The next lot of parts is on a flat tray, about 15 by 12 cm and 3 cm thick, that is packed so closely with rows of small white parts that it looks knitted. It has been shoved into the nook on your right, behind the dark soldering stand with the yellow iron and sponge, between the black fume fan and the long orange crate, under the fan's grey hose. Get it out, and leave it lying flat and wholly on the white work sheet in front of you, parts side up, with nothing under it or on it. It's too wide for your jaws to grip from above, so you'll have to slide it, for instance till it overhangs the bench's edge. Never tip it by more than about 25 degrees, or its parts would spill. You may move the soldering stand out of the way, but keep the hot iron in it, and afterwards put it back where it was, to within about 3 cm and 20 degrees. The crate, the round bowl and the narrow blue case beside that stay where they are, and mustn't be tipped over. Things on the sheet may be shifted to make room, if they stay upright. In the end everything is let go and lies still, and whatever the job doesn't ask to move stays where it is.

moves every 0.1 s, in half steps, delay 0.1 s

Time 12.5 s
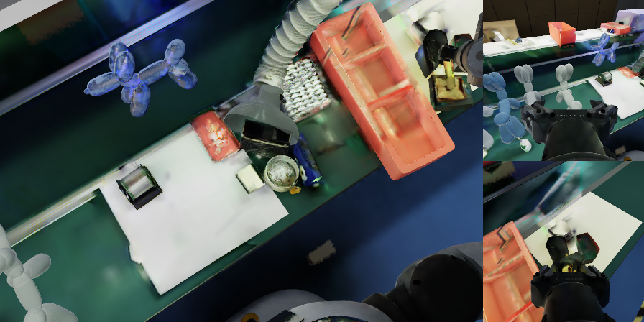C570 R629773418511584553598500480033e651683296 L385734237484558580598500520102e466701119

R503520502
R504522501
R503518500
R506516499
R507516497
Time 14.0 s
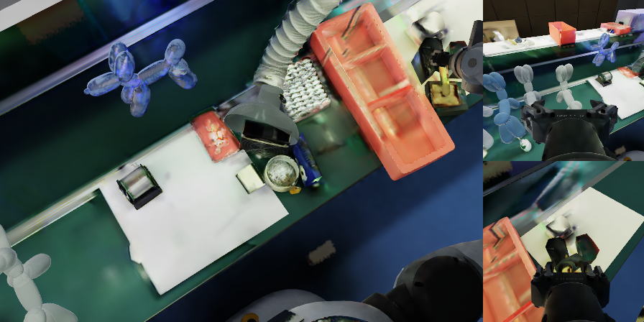C570 R629780419511584554598500479056e650684299 L385734237484558580598500520102e466701119

R502504497
hold
hold
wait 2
R498476486
R494452471
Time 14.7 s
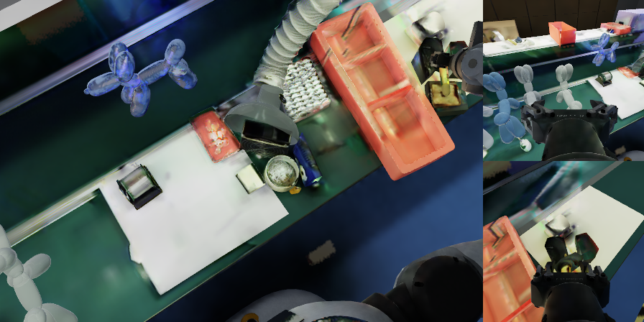C570 R630780418511584553598500479056e650684298 L385734237484558580598500520102e466701119

R482440470
R476442471
R463454476504490501500
R452462481510480500500
R438476483512474501500
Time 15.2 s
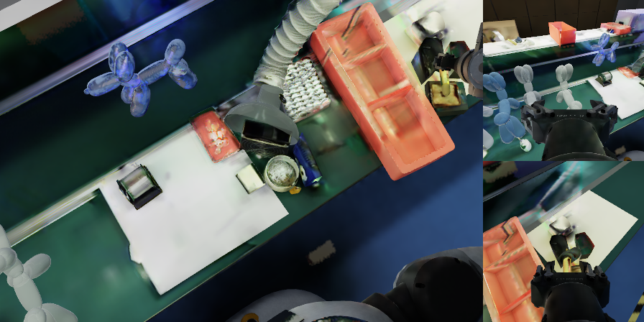C570 R626768410510583555598500483056e654685288 L385734237484558580598500520102e466701119

R433484484512472501500
R428488484510472500500
R431494481509472501500
R431498481509472501500
R437504478510474500500
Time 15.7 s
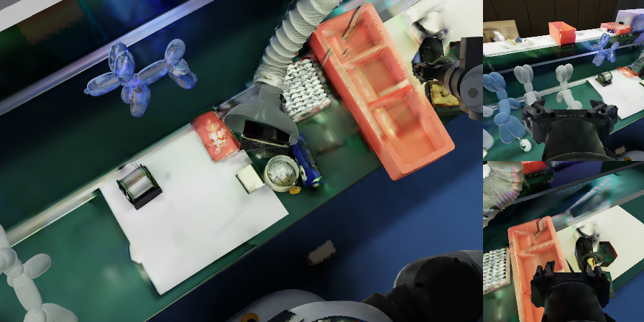C570 R610765407496578563600501506056e656685282 L385734237484558580598500520102e466701119

R434508476507478500500
R436512472503484502500
R436514472505484503500
R437518471506484502500
R437522468504486501496
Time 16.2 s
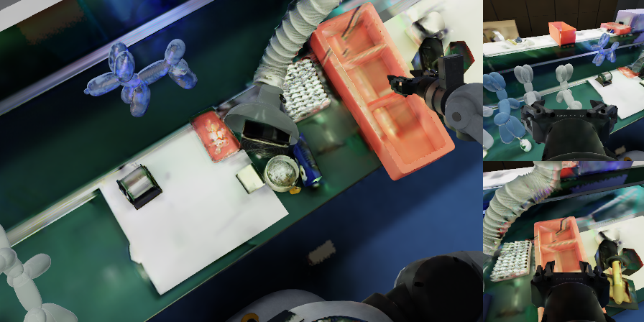C570 R595766402483573566597501524056e656684280 L385734237484558580598500520102e466701119

R435522467503484502500
R434522468503484502495e499512504
R439524469504486501500e498514506
R434518473508484503500
R435518471505484503500
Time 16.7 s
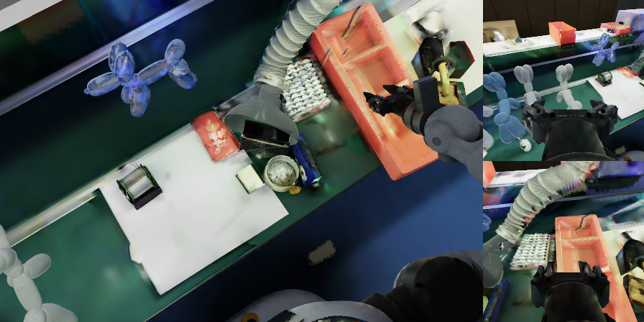C570 R580772394475570566593500536051e656685281 L385734237484558580598500520102e466701119

R439522472503484502500
R438524476506484502500
R441530483503486502500
R444534490502488501500e485506548
R452536505503494500500e478504563
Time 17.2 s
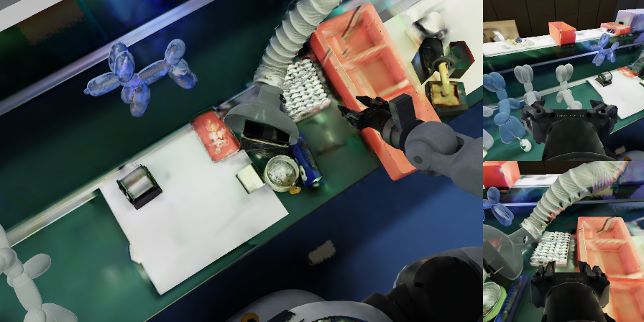C570 R563779388463566565587500549051e653684290 L385734237484558580598500520102e466701119

R455536515
R457534519
R465532522502498501500
R473528520
R489520509
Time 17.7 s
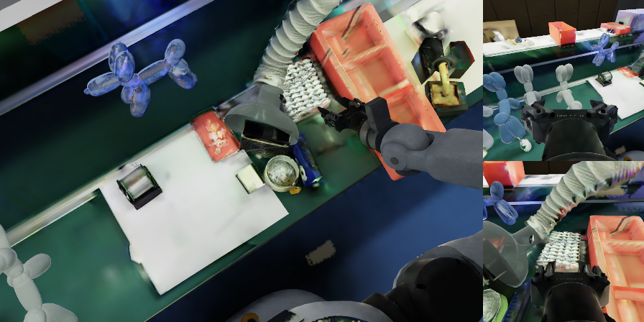C570 R553786392461565566586501550051e646684306 L385734237484558580598500520102e466701119

R490514508
R490514510
R488514511
R491512509
R491508506
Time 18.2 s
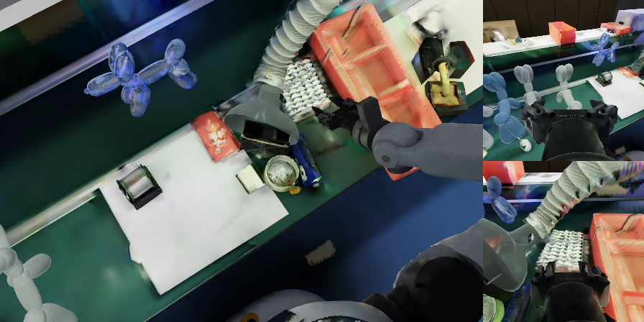C570 R550791394461565565586501550051e641683315 L385734237484558580598500520102e466701119

R493508507
R493508507
R494508505
R494506505
R496504502e488494514
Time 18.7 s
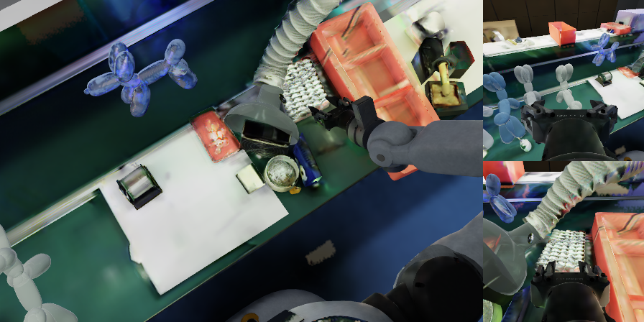C570 R548793396461565565586500551051e638682319 L385734237484558580598500520102e466701119

Re493494510
R499496504
R497494505
R498496503
hold
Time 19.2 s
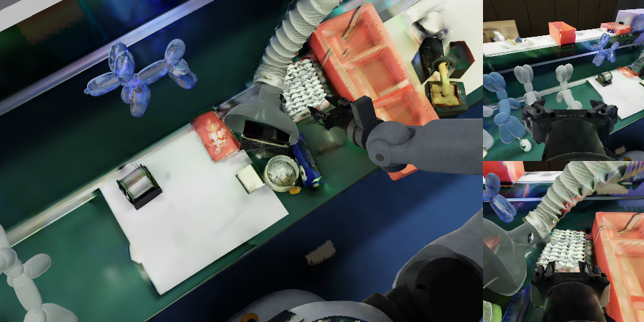C570 R548794396461565566586500550051e637681321 L385734237484558580598500520102e466701119

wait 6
R484500526506490495500
R468502549510478490500
R465502561512472486500
R470502564512474486500
R470502564512474486500
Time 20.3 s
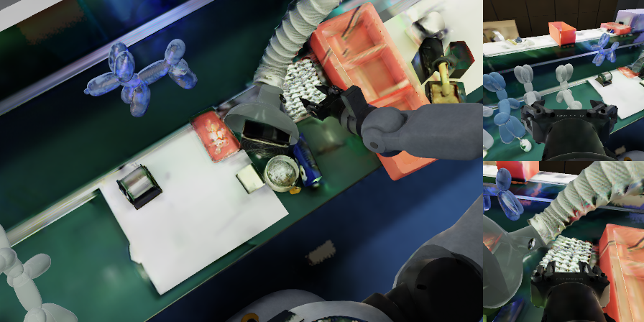C570 R541794404455563563577491563051e630680327 L385734237484558580598500520102e466701119

R468502563512472486500
R471504563510474485500
R472504564512474486500
R469506561511478488500
R471508563507484490500
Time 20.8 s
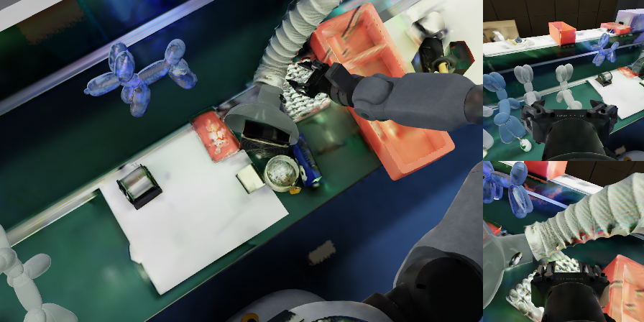C570 R532794419447563557557476578051e618679337 L385734237484558580598500520102e466701119

R466508559505490493500
R467510560505494496500
R476520542
R485528531
R489532522e455516519
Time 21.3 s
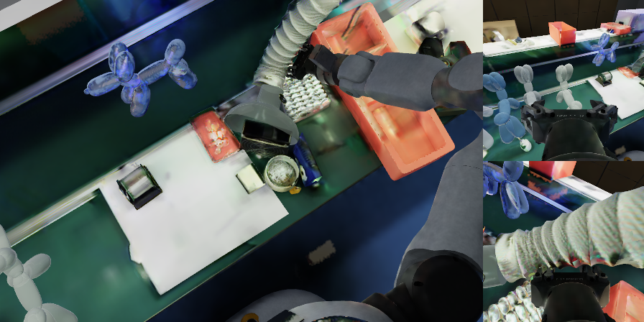C570 R524796432445563556550471581051e605682344 L385734237484558580598500520102e466701119

R488532521e451514517
R499522504498498496500
R512512489496500492500
R519506479493502493500
R522508469487502494500
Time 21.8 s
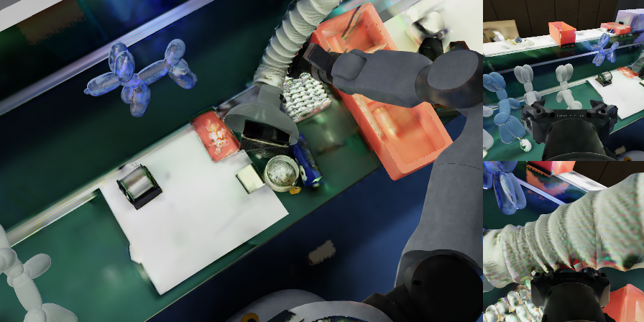C570 R522801434447565555550471582051e598683347 L385734237484558580598500520102e466701119

R524508466487504494500
R522508469487506494500e507476497
R518510471489504495500e501480498
R516512474492504494500
R514514476491506496500
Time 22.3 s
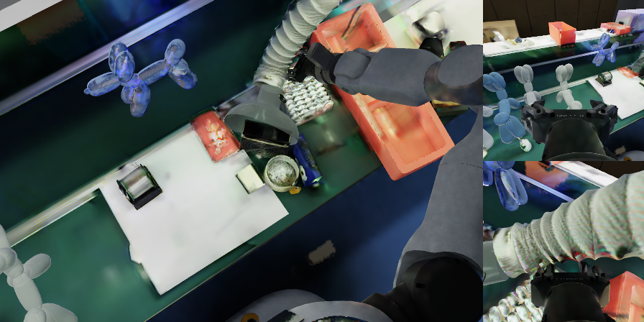C570 R526800429452571552552476582050e601678346 L385734237484558580598500520102e466701119

R514514476491504496500
R514514476491504496500
R512516479492502497500
R515516479491502496500
R516516477489504495500
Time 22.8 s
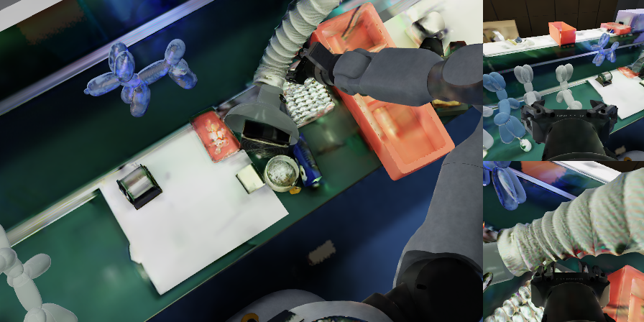C570 R527800428455573551555478580050e602676346 L385734237484558580598500520102e466701119

R515516479491504496500
R512516484495502497500
R510516485497500498505
R510516485497500498505
R509516484
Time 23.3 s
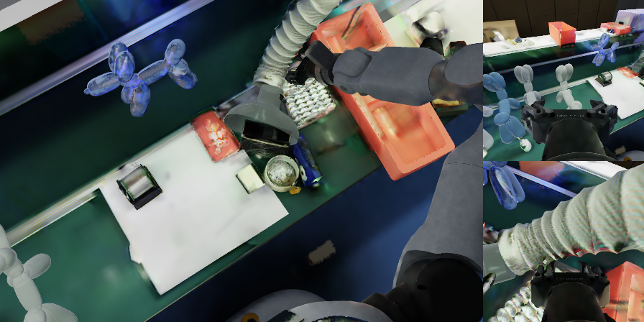C570 R528800427457575550557480580052e602676345 L385734237484558580598500520102e466701119

R507518483
R507518483
R507516483
R507516483
R511514478493500495500
R511512474490500493500
R516512467487502494500
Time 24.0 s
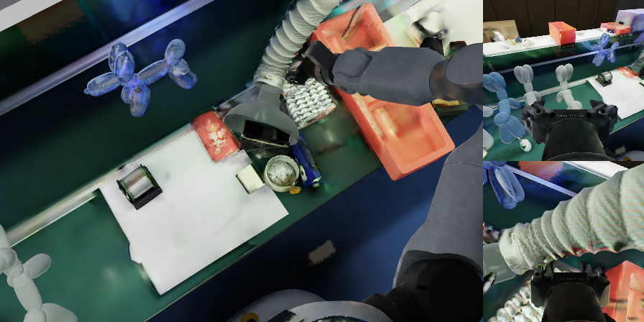C570 R529800426458576549557480580054e603675345 L385734237484558580598500520102e466701119

R517512465489504495500
R514514470491504496500
R512516472491502496500
R514516473491502496500
R515516472491502496500
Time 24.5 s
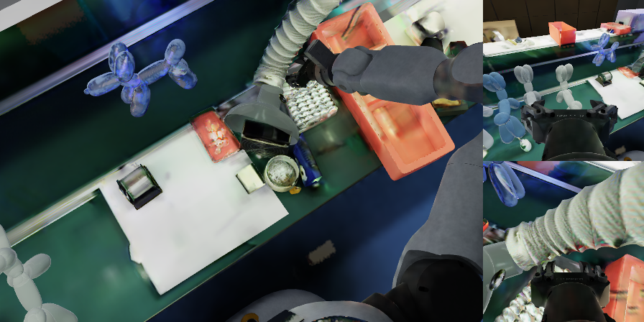C570 R531800422461580546559483579054e604673344 L385734237484558580598500520102e466701119

R515518472492502494500
R514518476493502495500
R513518475493500495500
R515518472492502494500
R514518473492502494500
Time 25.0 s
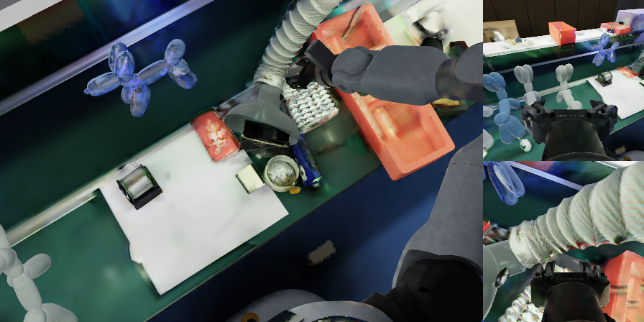C570 R531800421463581545561484578054e605672344 L385734237484558580598500520102e466701119

R512518479493500495500
R511520481494498498500
R511520481494498498500
R511520481
R511518481
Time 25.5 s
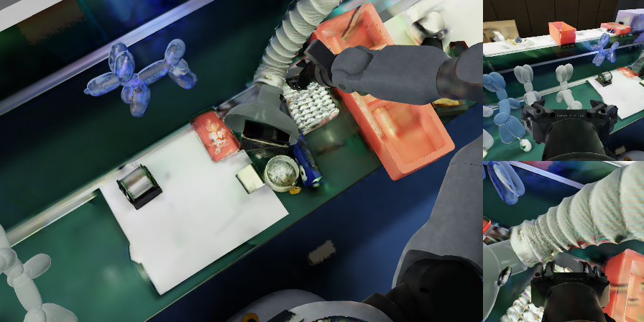C570 R532799420464582544561485578054e605672344 L385734237484558580598500520102e466701119

R511518481
R511520481
R510506490498498499500
R507492500500498500500
R512482496503488500521
R513476492506478499520
R507482480507472500530
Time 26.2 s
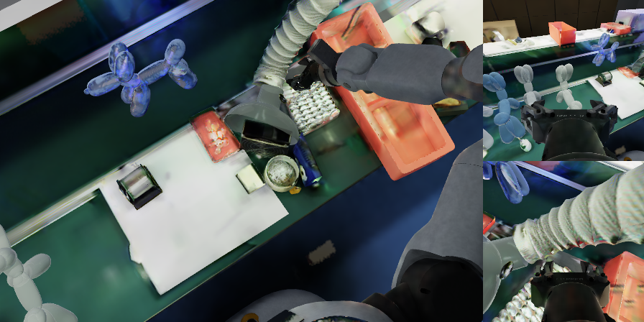C570 R533797419461581543555483582066e607671343 L385734237484558580598500520102e466701119

R495488472508468499519
R485498462505470496520
R474504460505474496511
R472514463501482498506
R474522467498492499500
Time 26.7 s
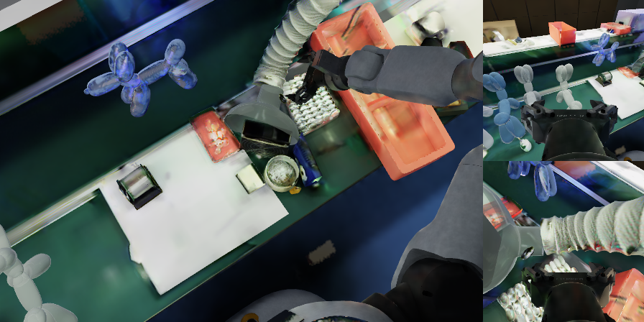C570 R530795412452580537533477592097e609668341 L385734237484558580598500520102e466701119

R486518478
R485518480e500514503
R484522481e497518505
R484516484
R492506494
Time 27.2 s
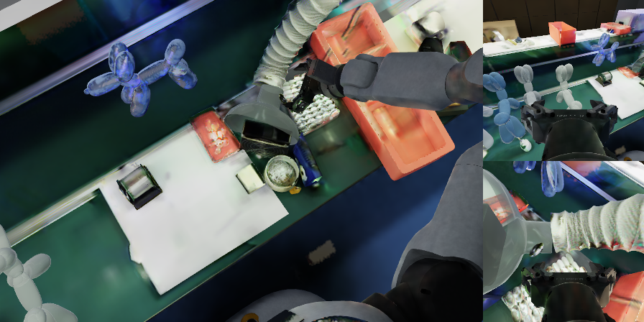C570 R529800409453580536531476592098e608671342 L385734237484558580598500520102e466701119

R498502499
R504502501
R508502503
R512502504
R512502501
